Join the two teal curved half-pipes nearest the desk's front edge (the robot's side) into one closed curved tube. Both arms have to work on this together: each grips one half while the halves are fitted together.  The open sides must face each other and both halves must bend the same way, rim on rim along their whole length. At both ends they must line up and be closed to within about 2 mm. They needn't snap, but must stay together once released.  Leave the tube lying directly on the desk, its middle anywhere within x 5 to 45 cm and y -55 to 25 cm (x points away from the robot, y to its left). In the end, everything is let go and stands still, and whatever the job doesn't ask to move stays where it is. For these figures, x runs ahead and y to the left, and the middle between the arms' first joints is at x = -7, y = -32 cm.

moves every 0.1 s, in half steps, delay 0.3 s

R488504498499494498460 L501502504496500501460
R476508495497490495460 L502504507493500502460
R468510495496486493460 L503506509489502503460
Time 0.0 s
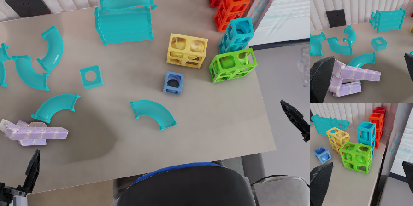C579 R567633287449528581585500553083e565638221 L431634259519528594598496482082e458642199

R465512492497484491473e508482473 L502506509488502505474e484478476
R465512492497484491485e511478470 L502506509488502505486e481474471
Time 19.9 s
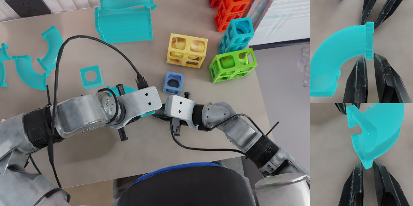C579 R495676282413547515514494599011e565641243 L486663278533594510534498406008e436608256

L502504501500502500492
L502508501500504500492
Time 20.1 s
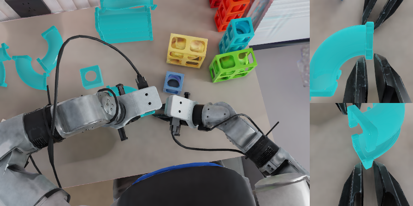C579 R495676282413547515514494599011e565641243 L486663278533594510534498406008e436608256

L501508502
L499508502498504499492
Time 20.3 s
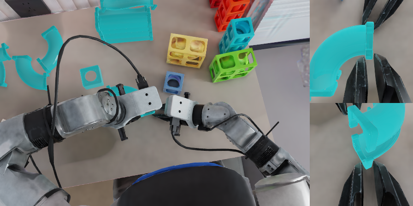C579 R495676282413547515514494599011e565641243 L486663278533594510534498406008e436608256

L500510500498506499492
L500508500
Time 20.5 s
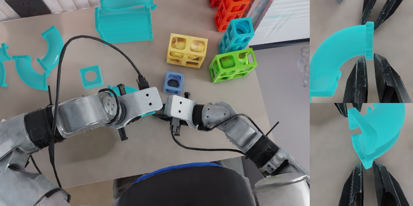C579 R495676282413547515514494599011e565641243 L486664278533594510533498405008e436608256

L501508502
L499510502
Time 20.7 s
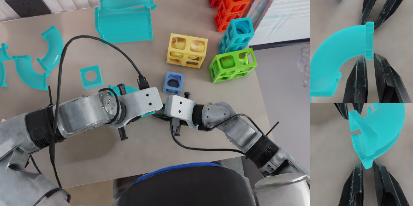C579 R495676282413547515514494599011e565641243 L486665278533594509531498405008e436608256

L499508502
L500510500
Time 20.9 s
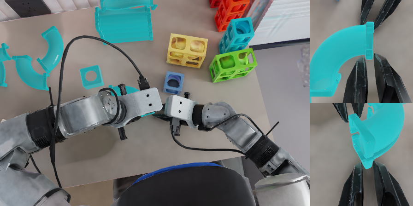C579 R495676282413547515514494599011e565641243 L486665278533594508530498405008e436608256

L500512500
L501510498
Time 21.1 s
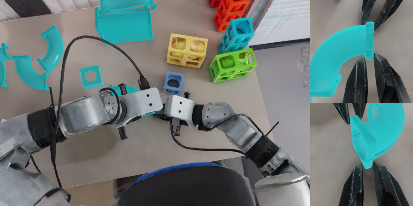C579 R495676282413547515514494599011e565641243 L486666279533594508529498404008e436609256

L501510498
L501512498
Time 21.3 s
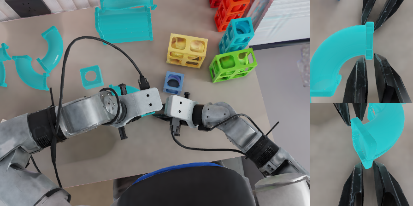C579 R495676282413547515514494599011e565641243 L486667279533594508529498404008e436609256

L501512498
L501512498
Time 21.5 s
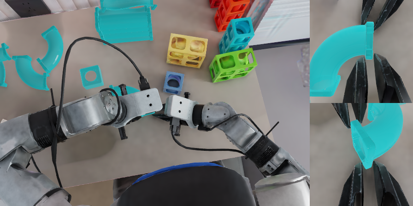C579 R495676282413547515515494599011e565641243 L486667279533594508529498404008e436609256

L500500500500500500492
hold
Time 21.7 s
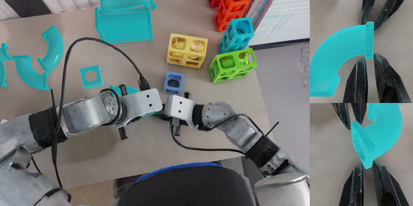C579 R495676282413547516515494599011e565641243 L486668279533594508529498404008e436610256

hold
hold
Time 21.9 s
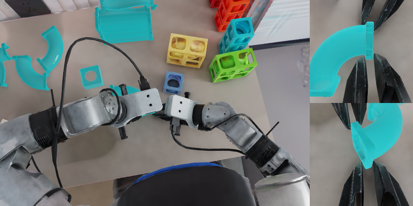C579 R495676282413547516515494599011e565641243 L486668279533594508529498404008e436610256

R500500500500500500514 L500502500500500500515
R500500500500500500513 L500502500500500500515
R500500500500500500510 L500502500500500500512
hold
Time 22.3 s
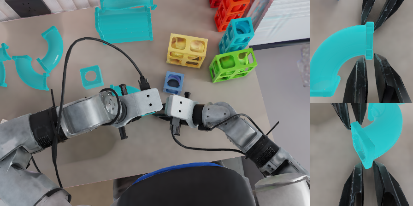C579 R495676282413547516515494599012e565641243 L486668279533594509529498404009e436610256

hold
hold
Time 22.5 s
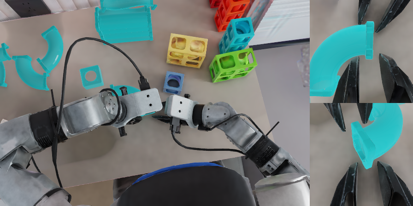C579 R495676282413547516515494599022e565641243 L486668279533594509529498404021e436610256

hold
R513486498 L490484497
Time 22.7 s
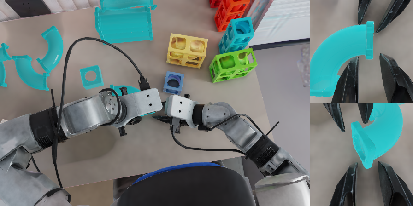C579 R495676282413547516515494599022e565640243 L486668279533594509529498404022e436610256

R526474495 L483468495
R530458497 L478458491
R527452502 L476456489
R521446500 L473458486
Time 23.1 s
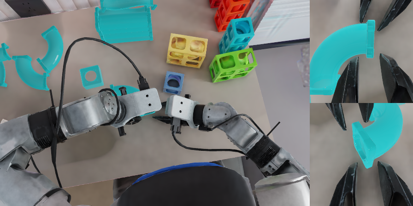C579 R496675281413547516515494599022e566640243 L485667279533594509529499404022e435609255

R519446499 L472458488
R512464502 L486472490
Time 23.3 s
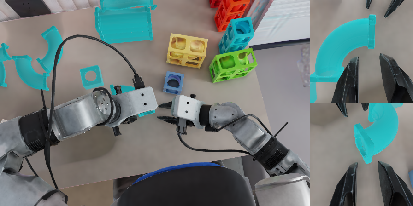C579 R499671281413547516515494599022e568638242 L483663279533594510529500404022e434606253

R508484502 L497486495
R505498504 L503496497
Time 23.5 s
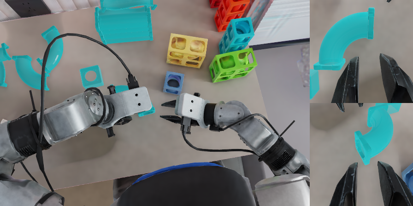C579 R500667281413547516515494599022e570637242 L480660278532594510530500405022e432603251

R506500502 L500496500
R504500501 L500496500
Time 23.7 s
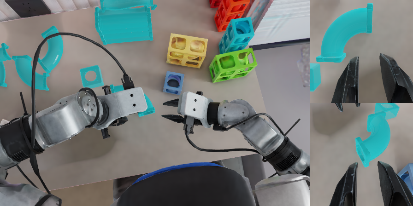C579 R501663281413546516515494599022e572636242 L479658277533594509529499404022e431601249

R504500501
hold
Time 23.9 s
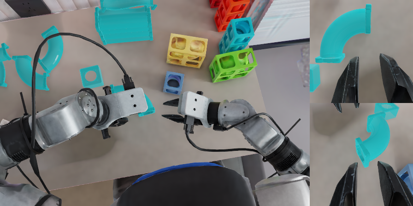C579 R501663281413546516515494599022e572636242 L479658277533594509529499404022e431601249

hold
hold
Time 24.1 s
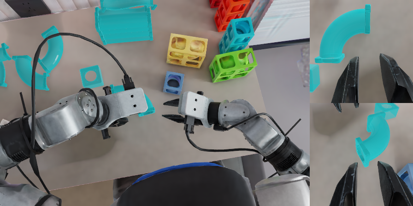C579 R501663281413546516515494599022e572636242 L479658277533594509529499404022e431601249

hold
hold
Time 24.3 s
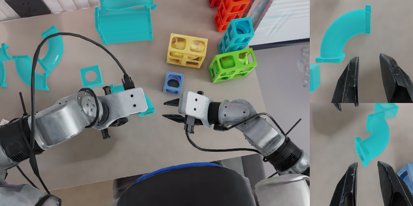C579 R501663281413547516515494599022e572636242 L479657277533594509529499404022e431601249

hold
hold
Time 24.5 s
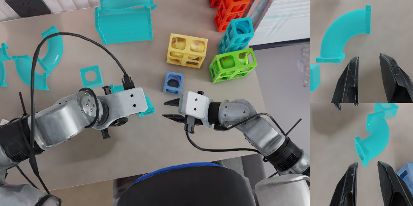C579 R501663281413547516515494599022e572636242 L479657277533594509529499404022e431601249

hold
hold
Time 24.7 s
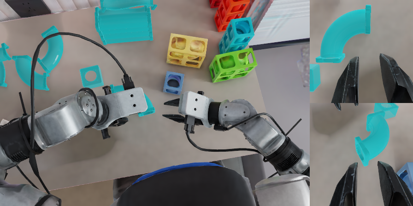C579 R501663281413547516515494599022e572636242 L479657277533594509529499404022e431601249

hold
hold
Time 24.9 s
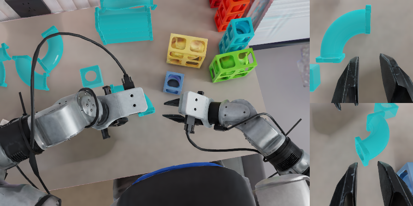C579 R501663281413547516515494599022e572636242 L479657277533594509529499404022e431601249

hold
hold
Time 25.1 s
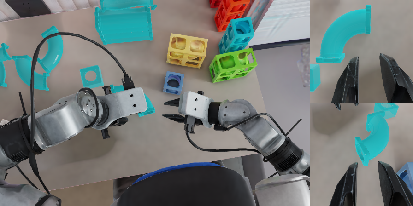C579 R501663281413547516515494599022e572636242 L479657277533594509529499404022e431601249

hold
hold
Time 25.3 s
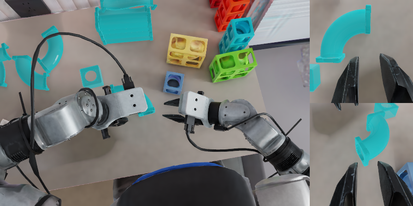C579 R501663281413547516515494599022e572636242 L479657277533594509529499404022e431601249

done
